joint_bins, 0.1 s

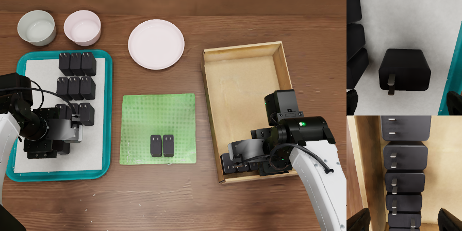R joints 6 89 66 -68 0 -92, 265 -230 131, -1 -1 -100, 99 13 -1, 63. L joints 14 102 73 -61 0 102, 310 325 99, 0 1 -100, -100 -5 0, 82. Camera 149 2 877, 28 0 -96, 1 -100 1

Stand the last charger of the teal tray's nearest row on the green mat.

128 128 128 128 128 128 173 128 131 123 137 128 128 229
